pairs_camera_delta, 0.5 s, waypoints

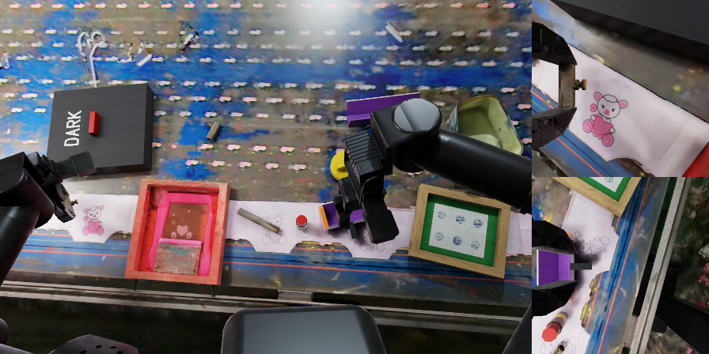R 207 99 881, 13 52 85, -97 23 1, 38. L -537 80 1038, -11 38 92, 44 85 -30, 59. Camera 1015, -8 -29 -95

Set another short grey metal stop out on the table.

R: position x=+0 y=+0 z=+0 rotation rx=+0.0 ry=+0.0 rz=-0.1 grip=+1 | L: position x=+164 y=-50 z=-45 rotation rx=+2.3 ry=+6.0 rz=+20.4 grip=-41
